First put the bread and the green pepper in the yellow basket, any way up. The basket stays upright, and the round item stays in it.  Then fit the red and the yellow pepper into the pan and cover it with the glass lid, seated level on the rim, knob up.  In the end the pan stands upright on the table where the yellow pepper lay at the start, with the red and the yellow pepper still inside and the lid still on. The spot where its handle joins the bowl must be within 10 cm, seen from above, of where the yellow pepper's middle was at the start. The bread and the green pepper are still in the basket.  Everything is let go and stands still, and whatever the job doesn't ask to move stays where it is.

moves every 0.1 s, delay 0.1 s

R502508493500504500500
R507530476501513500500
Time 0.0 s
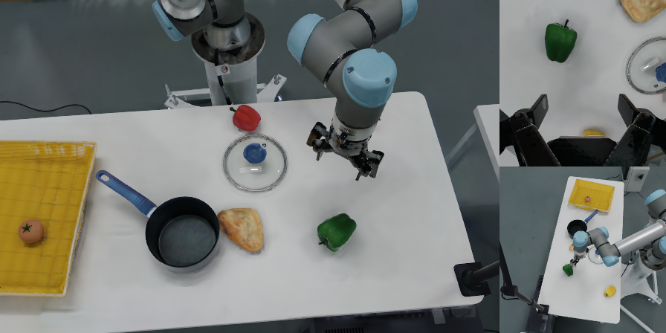C564 R539705347502600499585498447088

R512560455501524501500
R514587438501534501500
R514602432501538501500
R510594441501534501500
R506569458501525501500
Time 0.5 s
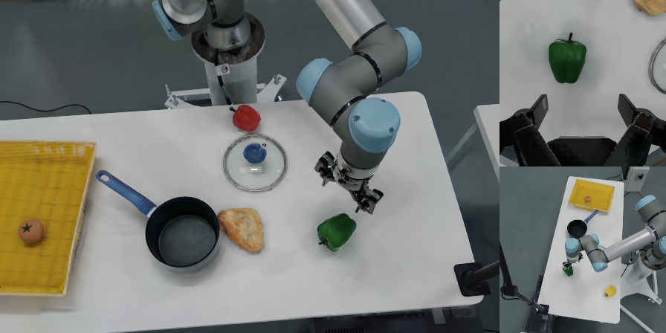C564 R543724334501600500569499428088

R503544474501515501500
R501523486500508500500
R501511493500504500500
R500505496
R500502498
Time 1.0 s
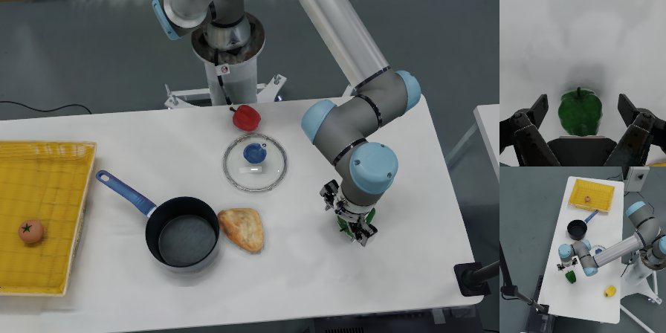C564 R544737326500600500556500417088

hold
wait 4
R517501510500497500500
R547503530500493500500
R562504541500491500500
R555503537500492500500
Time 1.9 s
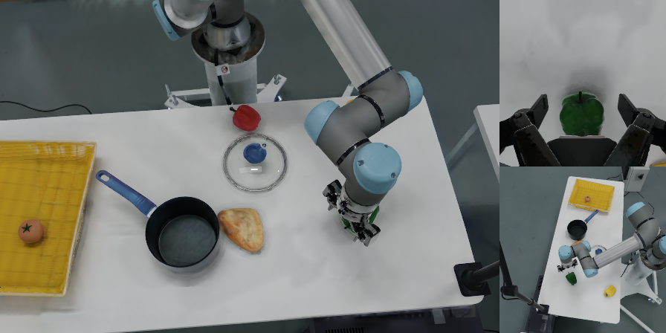C564 R550739329500600500558500419088

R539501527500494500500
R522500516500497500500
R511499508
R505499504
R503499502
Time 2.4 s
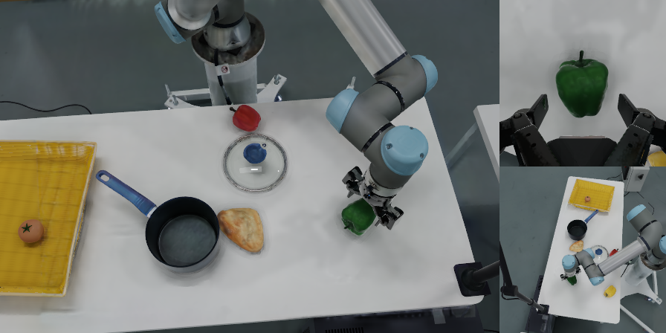C564 R559739336500600500562500421088

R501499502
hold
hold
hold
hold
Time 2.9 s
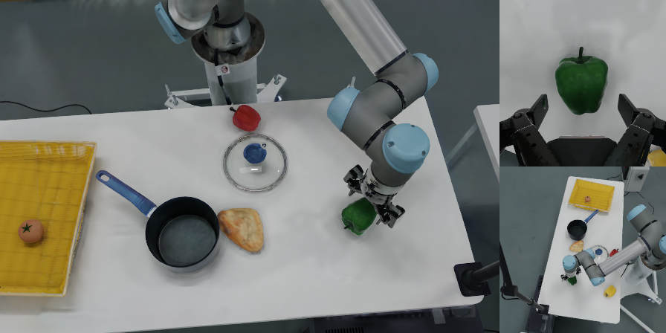C564 R559739337500600500562500421088

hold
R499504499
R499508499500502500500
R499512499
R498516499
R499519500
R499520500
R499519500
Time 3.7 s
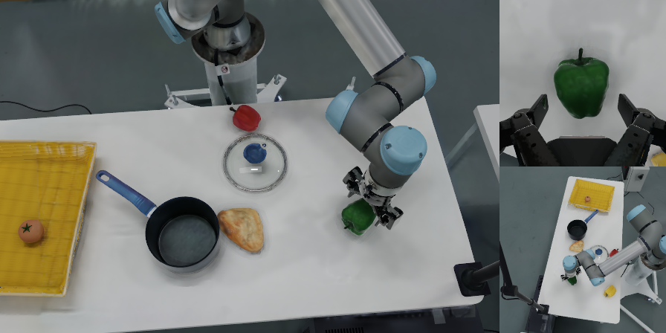C564 R559741336500600500561500421088

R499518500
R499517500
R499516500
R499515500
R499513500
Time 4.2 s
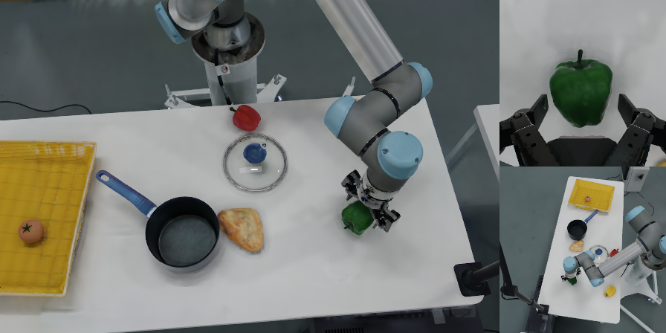C564 R559746336500600500561500420088

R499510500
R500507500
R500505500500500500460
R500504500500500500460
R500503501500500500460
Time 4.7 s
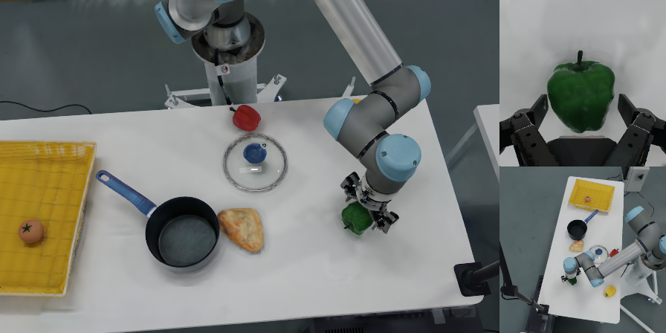C564 R559748336500600500561500420088

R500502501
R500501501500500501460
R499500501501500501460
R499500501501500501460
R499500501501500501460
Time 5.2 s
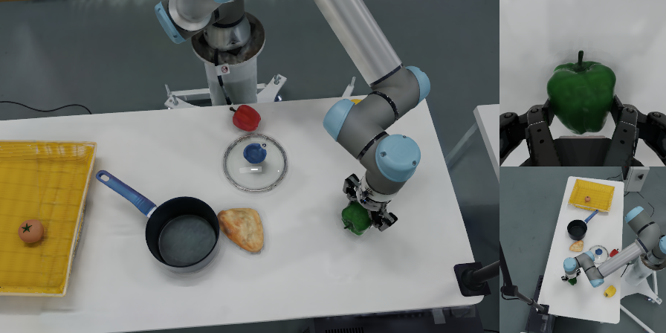C564 R559748336500600500560500420067

R500494501
R500488500
R500483500
R500477500
R501473499
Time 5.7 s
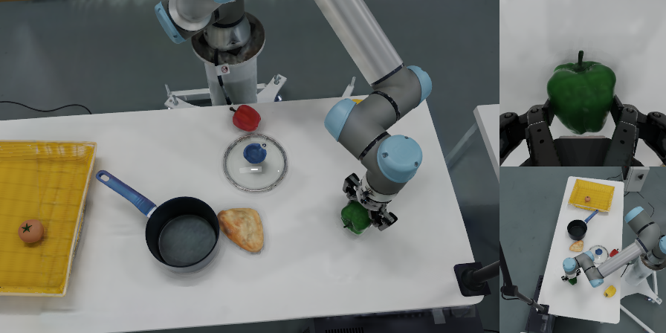C564 R559747337499600501560501420067

R501471499
R501471499
R501471499
R500471499
R500471499
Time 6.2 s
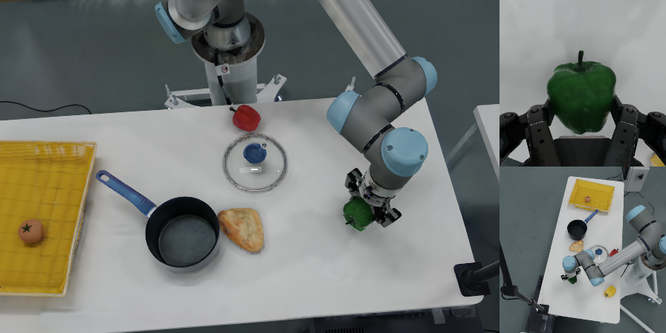C564 R559740337499600501560501420067

R500471500
R500471500
R500471500
R501471499
R501471499
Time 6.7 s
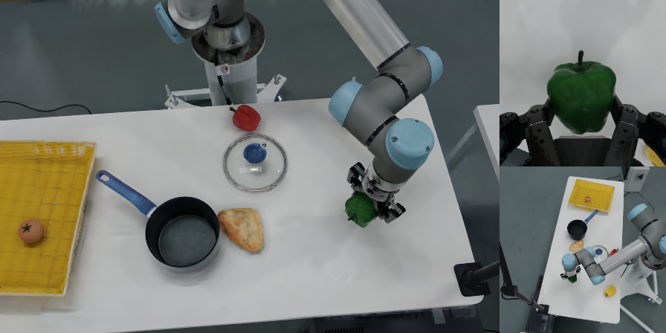C564 R559733337499600501560501420067

R501471499
R500476499
R500482500
R500487500
R500491500
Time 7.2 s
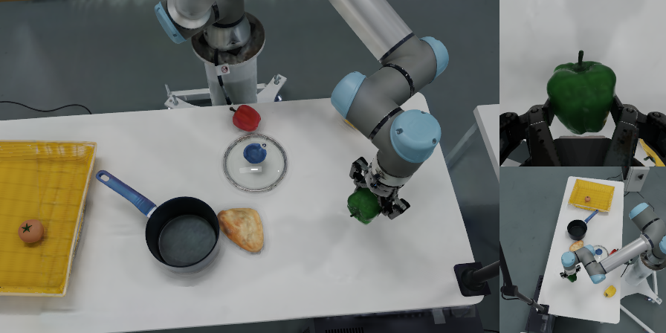C564 R559727337499600501560501420067

R500493500
R501494499
R501495499
R501496499
R500498500
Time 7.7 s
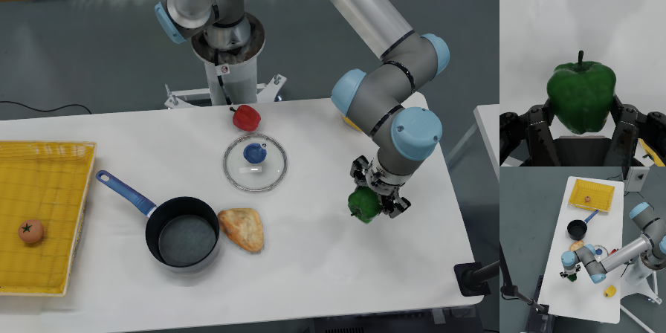C564 R559726336499600501560501420067

hold
hold
hold
R500502500
R500502500
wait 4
R493501497500501500490
R474501489500505500490
R444501477500511500490
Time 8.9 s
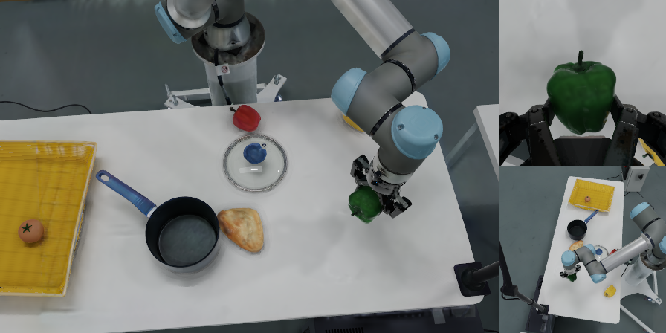C564 R558725336500600500560501420067

R406500464500518500490
R367499455500526500490
R385498463499522500490
R357497464499527499490
R392497475499520499490
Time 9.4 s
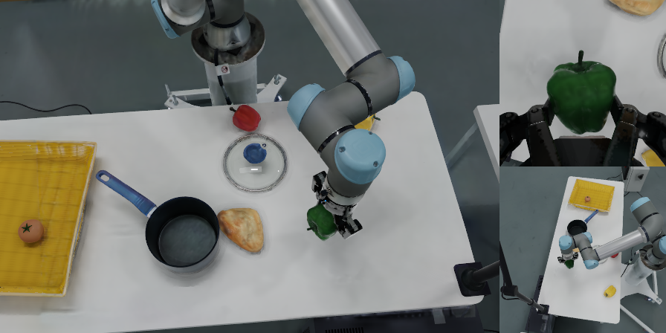C564 R528726324500600501543501410067

R358497477499526500490
R390496485500520500490
R351496489500528500490
R383496494500522500490
R345497503500529500490
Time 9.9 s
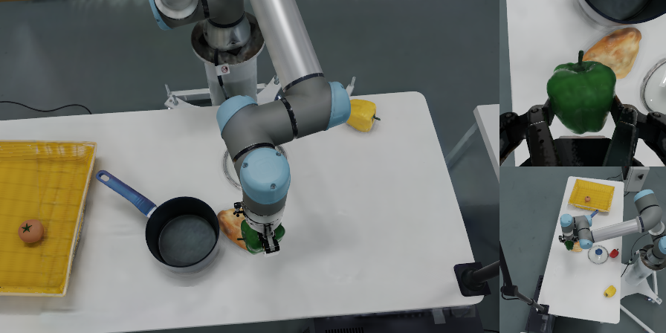C564 R490726317500600500519501402067

R379497506500522500490
R343497518500529500490
R379497517499523500490
R347497532499529500490
R383497528499523500490
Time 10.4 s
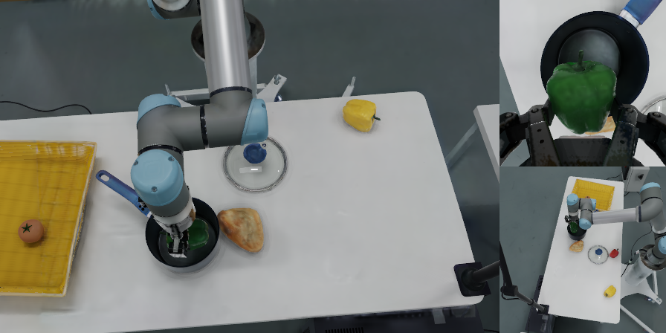C564 R453726319500600501495501400067

R355497544499528500490
R390497536500522500490
R368497553500527500490
R400497543500520500490
R384497558500524500490
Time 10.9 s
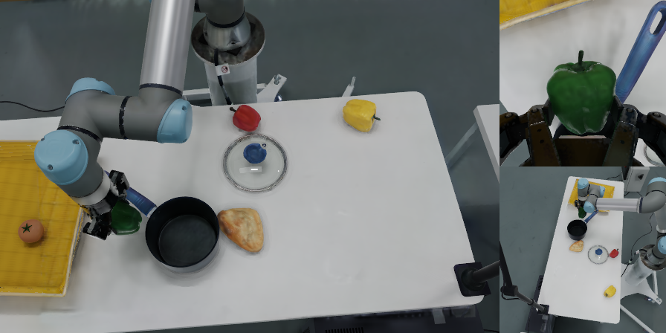C564 R414726328500600500470500405067

R378497569500526500490
R403497558500521500490
R405497562500521500490
R419497558499519500490
R435497549499516500490
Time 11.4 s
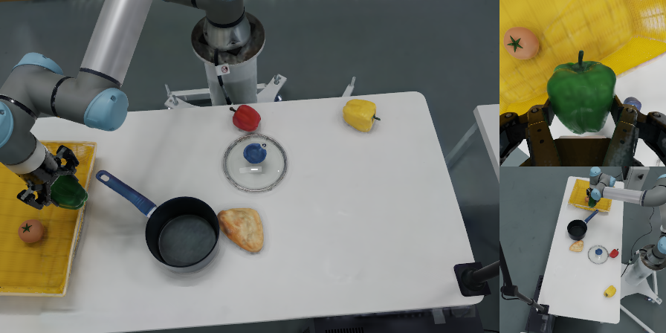C564 R380726346501600501447501415067

R454497535499511500490
R472497522500507500490
R485497512500504500490
R493497506
R497497503
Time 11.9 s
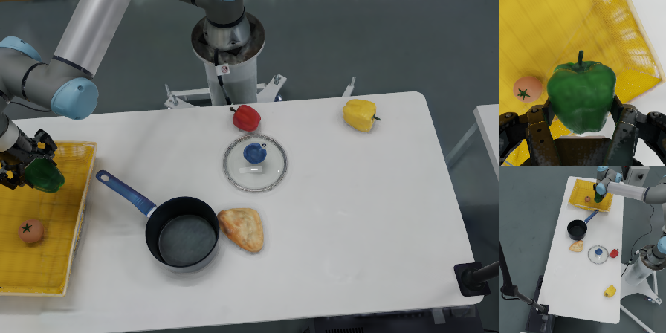C564 R369726354501600501439501421067

R498497501
R499497500
R499497500
hold
hold
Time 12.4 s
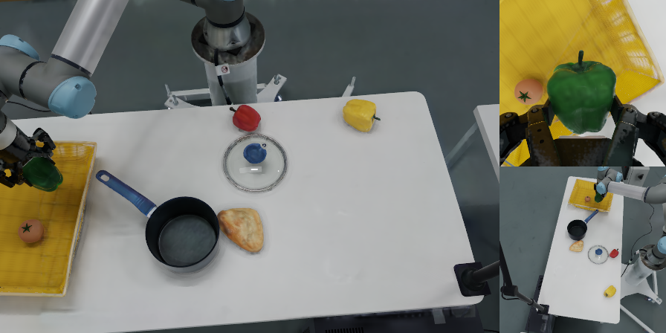C564 R368725355501600501439501421067

hold
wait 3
R501506500
R501511500
R501516500
R501521500
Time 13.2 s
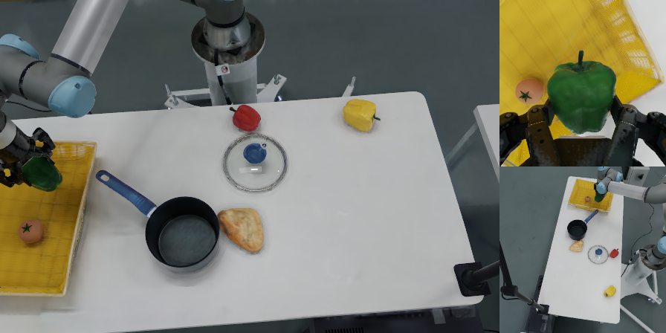C564 R368725355500600500438500421067

R501524500
R500525500
R500525500
R500525500
R500524500
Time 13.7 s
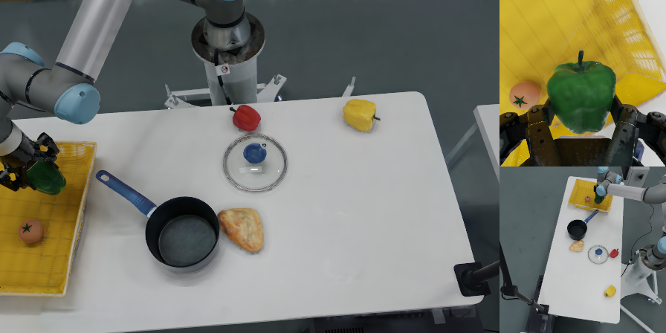C564 R368732355500600500439500421067

R501524500
R501524501
R501525501
R501523501
R501521500
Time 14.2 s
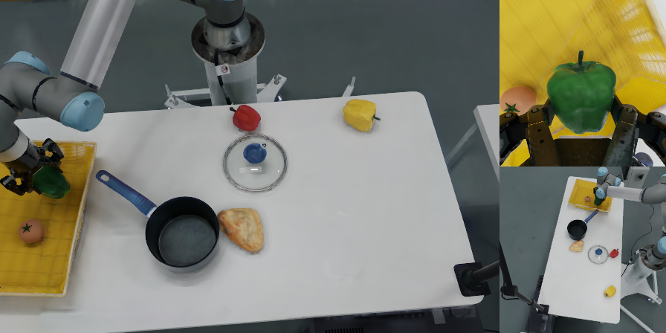C564 R368738355500600500439500421067

R500519500
R500517500
R500515501
R501513501
R501510501
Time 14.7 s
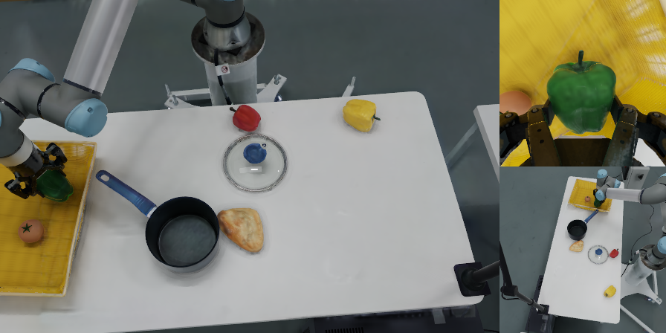C564 R368742355500600500439500421067

R501508501
R500506501500500500521
R500504501500500500521
R500503501500500500521
R500502500500500500521
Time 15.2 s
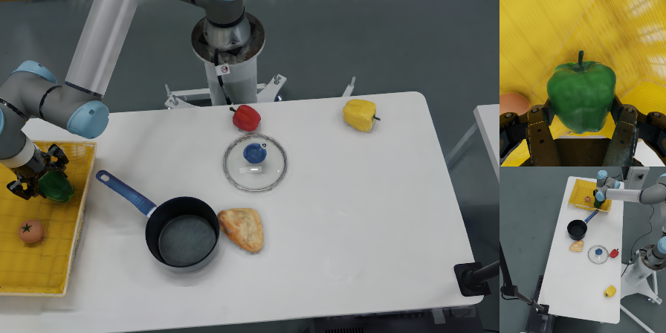C564 R368744355500600500439500421068

R500501500500500500520
hold
R500494500
R500488500
R500482500
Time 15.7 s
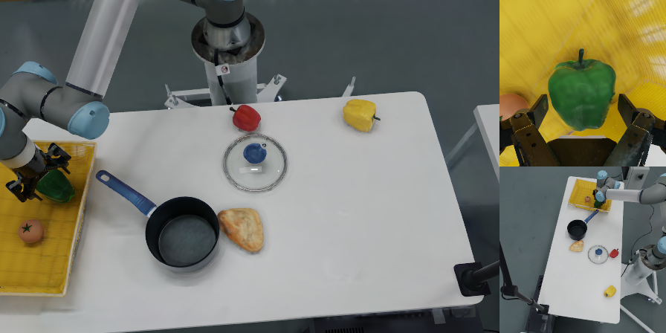C564 R368744355500600500439500421087

R500477499
R500473499
R500473499
R500472499
R500472499
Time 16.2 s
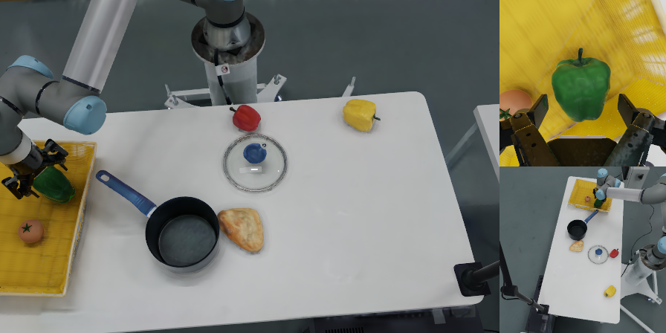C564 R368738355501600500439501421087

R500472499
R500472499
R500478499
R500483499
R500489499
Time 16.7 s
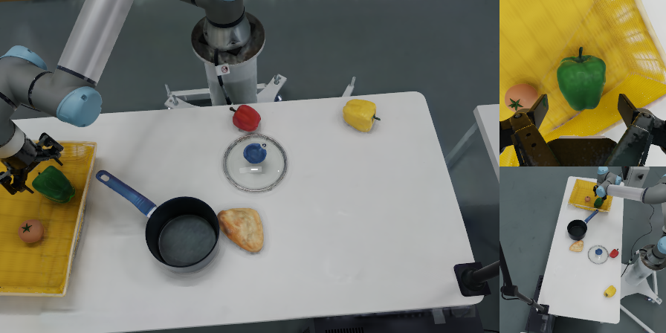C564 R368732355501600500439501421087

R500492499
R500494499
R500495499
R500495499
R500497499
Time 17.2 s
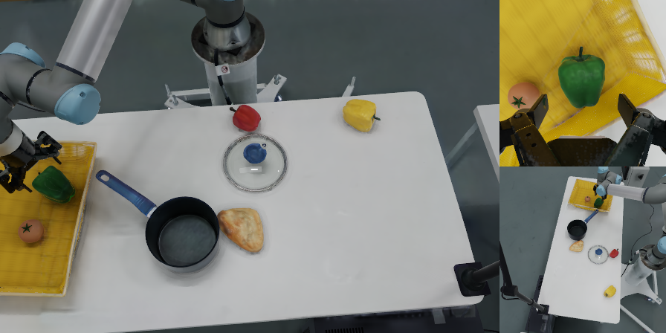C564 R368730355500600500439500421087

hold
hold
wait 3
R507501495
R527502481
R559504462
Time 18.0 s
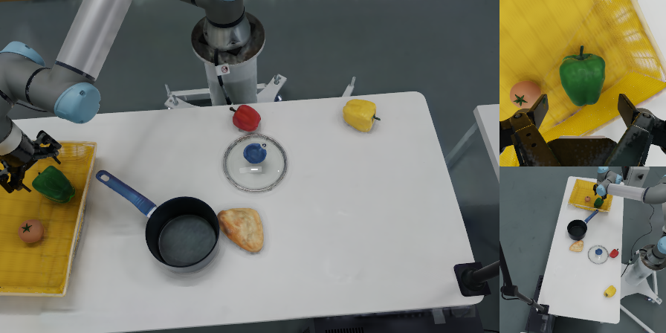C564 R368730354500600500439500421087

R597505442500501500500
R587505449
R617506440500502500500
R591504456
R623506450500503500500
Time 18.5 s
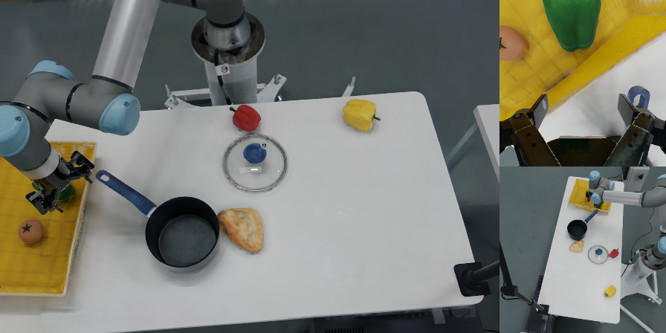C564 R396731339500600500438500422087

R596505463
R631506459
R602505470
R634506470500502500500
R604505479
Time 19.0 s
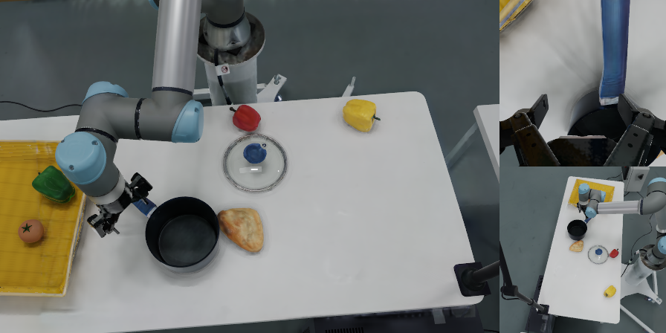C564 R426732329500600500436500423087

R631506481500502500500
R601504488
R621505492501502500500
R628505498501502500500
R603504501
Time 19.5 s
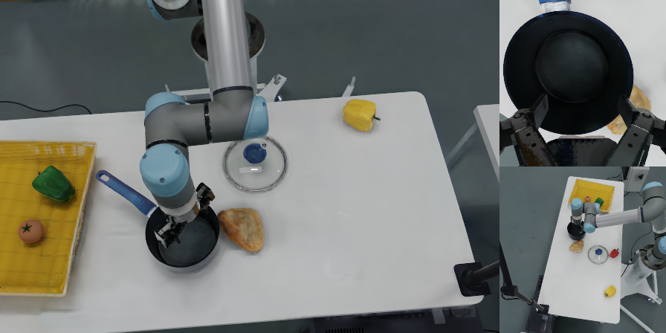C564 R461734324500600500435500424087

R598505505
R575504506500502500500
R552503505
R532502504
R517501502
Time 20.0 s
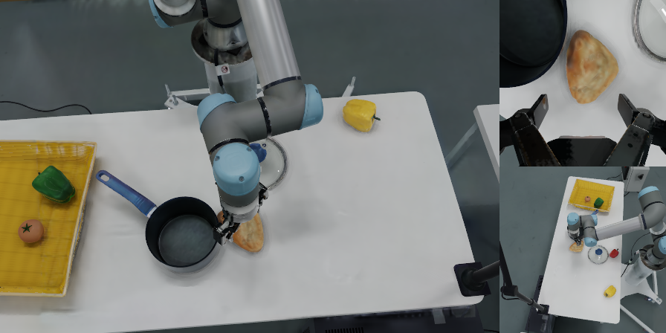C564 R488735326500600500433500425087

R508501501
R503500501
hold
R498500500
R497500500
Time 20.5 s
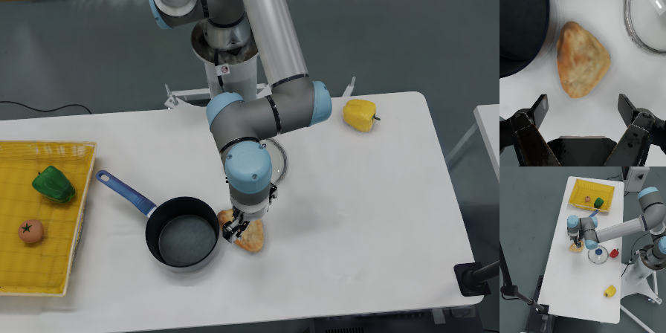C564 R492735327500600500433500426087

R497500500
R497500500
R498500500
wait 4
R501505500
R500511500
R500516500
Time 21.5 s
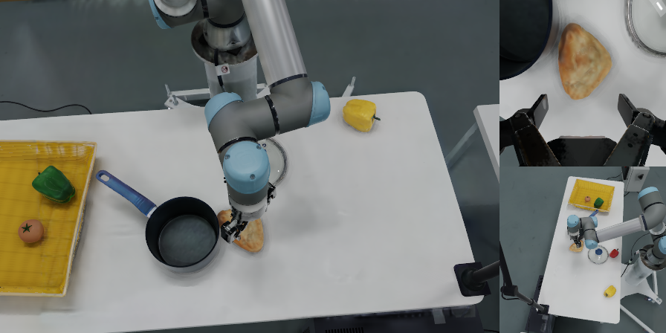C564 R491735326500600500433500426087

R500520500
R500524500
R500524500
R500525500
R500525500
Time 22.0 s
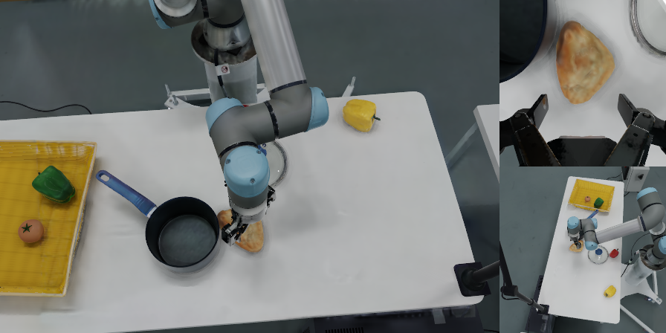C564 R491740326500600500433500426087

R500525500
R500525500
R500525500
R500525500
R500525500
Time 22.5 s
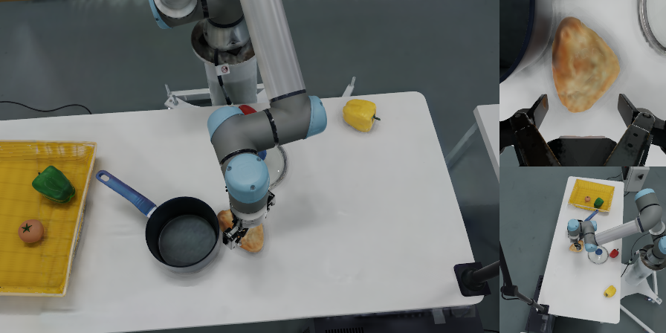C564 R491747326500600500433500426087

R500525500
R500523500
R500520500
R500518501
R500517501
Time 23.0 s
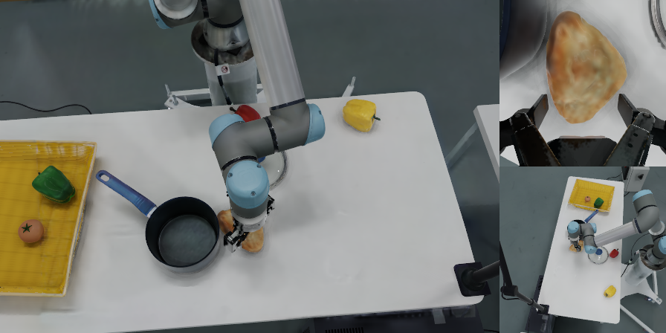C564 R491754326500600500433500426087

R500515501
R500513500
R500510500
R500507500
R500505500500500500460
